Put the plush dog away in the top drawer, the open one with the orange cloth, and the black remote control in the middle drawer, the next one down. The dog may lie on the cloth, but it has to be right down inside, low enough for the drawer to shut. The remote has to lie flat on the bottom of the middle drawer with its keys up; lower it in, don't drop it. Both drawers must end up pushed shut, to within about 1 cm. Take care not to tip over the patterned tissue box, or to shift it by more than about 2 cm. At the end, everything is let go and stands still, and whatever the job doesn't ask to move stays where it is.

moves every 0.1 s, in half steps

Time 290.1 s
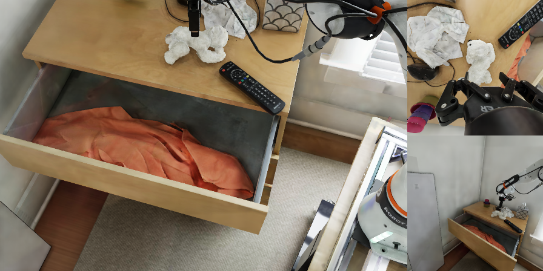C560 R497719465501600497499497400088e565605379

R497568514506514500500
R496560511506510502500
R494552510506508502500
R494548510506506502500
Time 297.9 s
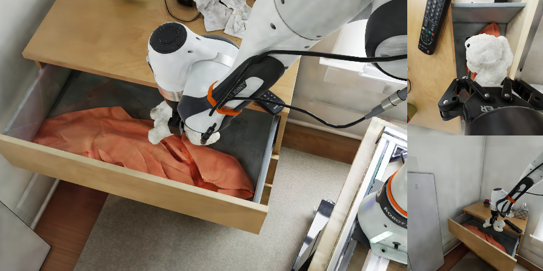C560 R492728395506599515475516405074e567586348

R480572518
R479578520
R476580523
R472588526
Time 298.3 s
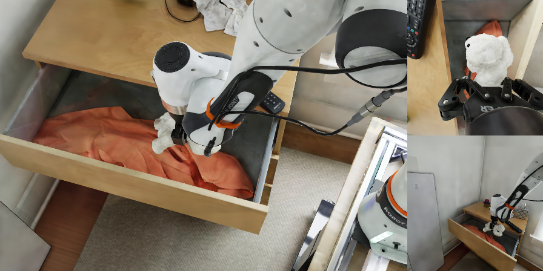C560 R493740395506599515474516405074e561592350

R472574527
R469580529
R468584532
R468594532
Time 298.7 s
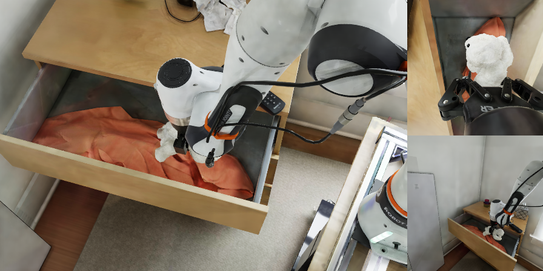C560 R494752395506599515474516405074e554598351

R468578532
R466584532
R464588531
R465594529
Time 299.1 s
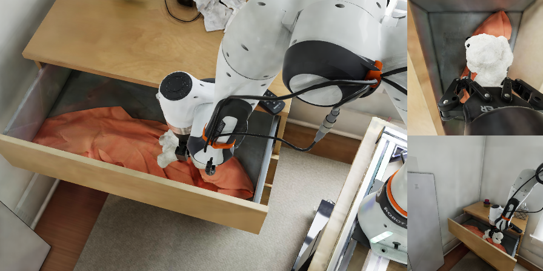C560 R494763396506599516475517405074e548606353

R465584527
R466578525
R464570524
R464560524
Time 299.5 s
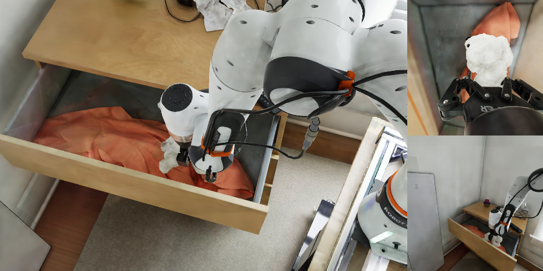C560 R494773397507598516475518405073e543614355

R463554522
R466546521
R467540519
R467536519
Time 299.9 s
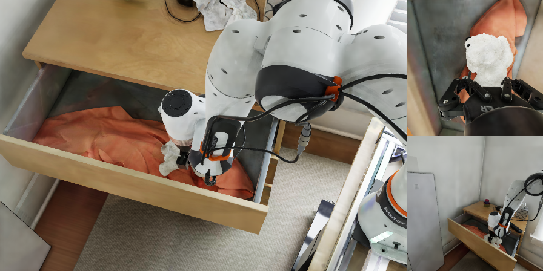C560 R494779398507598517475518405073e540619356

R467532517
R467532517
R469532518
R469528518
